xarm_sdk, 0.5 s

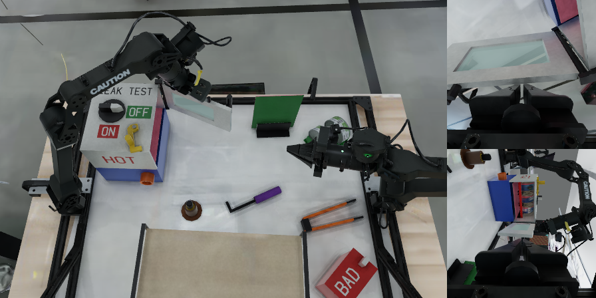R 83 -164 222, 26 95 -17, 6 16 98, 0. L 282 115 223, 32 -20 -93, 53 85 0, 0. Camera -304 9 1034, 43 0 -90, -1 -100 -1
right.set_servo_cartesian([83.0, -163.8, 221.8, 99.9, -0.8, 164.5])
right.set_gripper_position(0)
left.set_servo_cartesian([282.0, 114.6, 223.1, 179.9, 22.0, 147.7])
left.set_gripper_position(0)

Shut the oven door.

left.set_servo_cartesian([255.5, 125.1, 222.1, 180.1, 19.1, 146.7])
